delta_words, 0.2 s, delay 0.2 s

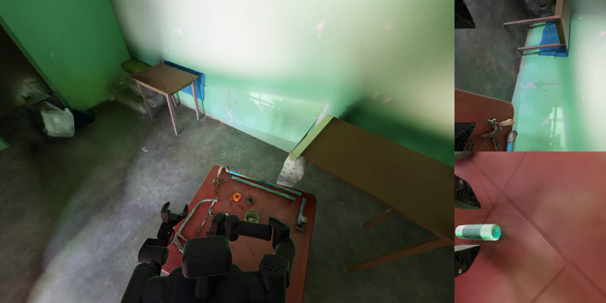R -76 1235 280, -20 91 -37, 88 1 -47, 46. L -292 1067 514, 12 27 96, 99 -1 -12, 108. Camera 1262, 1 75 67, 100 -2 0

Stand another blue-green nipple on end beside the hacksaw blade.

R left 1 down 9 near 5 tipaway 0 close 46
